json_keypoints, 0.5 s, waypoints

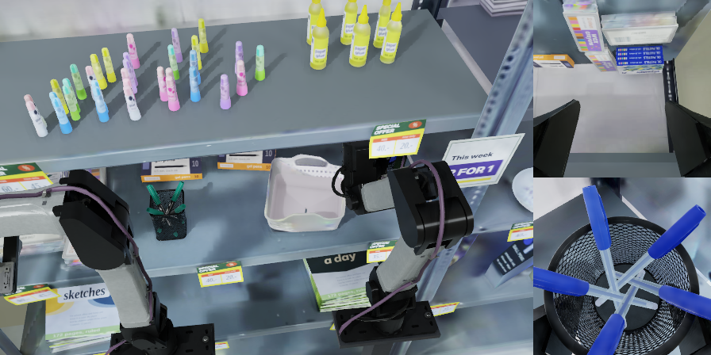R 351 -291 115, 77 -57 -29, -59 -81 2, 85. L 112 506 232, 46 0 -89, 2 100 1, 87. Camera -493 76 997, 69 -8 -72, -11 -99 0
{"right": {"points": [258.6, -223.3, 149.1, 382.2, -248.8, 113.7, 320.3, -334.0, 115.5]}, "left": {"points": [56.8, 505.8, 338.6, 113.5, 559.8, 233.1, 111.4, 452.8, 231.5]}}

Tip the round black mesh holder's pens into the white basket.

{"right": {"points": [210.5, -176.1, 180.2, 311.9, -229.7, 132.3, 280.3, -277.3, 162.1]}, "left": {"points": [56.8, 505.8, 338.7, 113.5, 559.7, 233.2, 111.4, 452.7, 231.6]}}
